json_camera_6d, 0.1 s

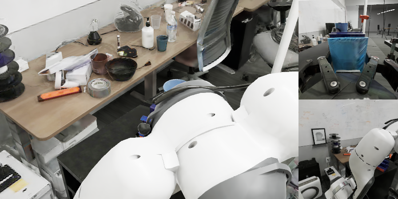R -56 217 824, 52 -57 63, 86 32 -41, 70. Camera 739, 0 -79 -61
{"arm": {"position": [-0.056, 0.217, 0.824], "rotation": [-0.034, -0.754, -0.656, 0.855, 0.317, -0.409], "gripper": 0.070}}

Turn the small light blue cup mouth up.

{"arm": {"position": [-0.052, 0.225, 0.824], "rotation": [-0.041, -0.752, -0.657, 0.842, 0.329, -0.429], "gripper": 0.040}}
